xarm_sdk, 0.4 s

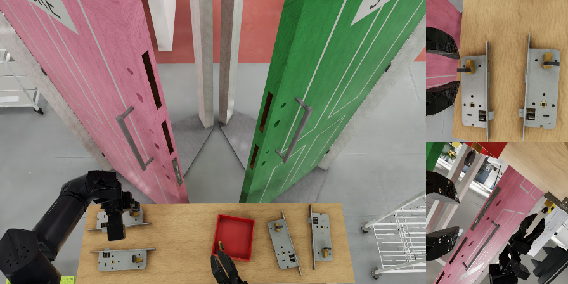R 306 -14 4, 85 47 22, -44 44 78, 41. L 481 295 -55, 9 1 -100, -8 100 1, 42. Camera 149 -3 1148, 44 -1 -90, -4 -100 0
right.set_servo_cartesian([306.1, -14.0, 4.0, 74.4, 35.6, 109.8])
right.set_gripper_position(374)
left.set_servo_cartesian([480.8, 294.7, -55.1, 179.7, 5.1, -175.7])
left.set_gripper_position(382)

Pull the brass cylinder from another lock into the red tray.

right.set_servo_cartesian([306.0, -13.8, 4.1, 74.4, 35.6, 109.8])
right.set_gripper_position(382)
left.set_servo_cartesian([480.7, 294.9, -90.0, 179.9, 5.2, -175.5])
left.set_gripper_position(218)
